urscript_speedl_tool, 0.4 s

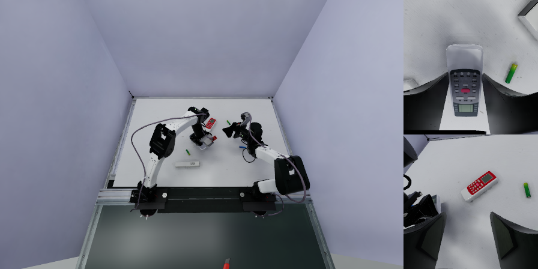R 169 807 538, -59 21 78, 78 40 48, 66. L 0 898 486, 29 90 -33, -73 -1 -68, 50. Camera 957, 1 85 52, 100 -1 0

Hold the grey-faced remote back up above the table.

speedl(in_tool([0.000, 0.000, 0.000, 0.00, 0.00, 0.00]), a=5) # right
rq_move(77) # right
speedl(in_tool([0.003, -0.013, -0.041, 0.36, 0.07, -0.61]), a=5) # left
rq_move(230) # left
